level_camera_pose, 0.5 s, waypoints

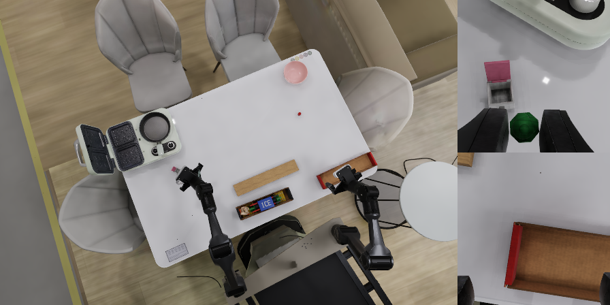R 501 1335 67, -21 93 31, 82 0 57, 75. L -222 1379 103, -52 72 45, 62 -4 78, 16. Camera 1497, -1 99 15, 100 1 0
R625834267479593531582500557075 L445845276448572545562496578016

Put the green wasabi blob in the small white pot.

R625834267479593531583500556076 L438851275444572540558500581010
